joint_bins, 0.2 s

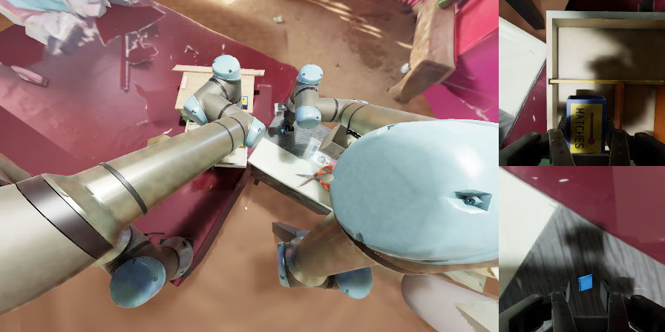R joints 85 -64 105 -131 -90 88, 589 -217 30, 0 1 -100, 100 -3 0, 44. L joints 52 -68 100 -123 -91 -33, 546 43 88, 0 0 -100, 7 100 0, 49. Camera 180 -2 680, 30 -3 -95, -3 -100 2

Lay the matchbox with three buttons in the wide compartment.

128 128 128 128 128 128 129 130 133 121 130 128 130 140
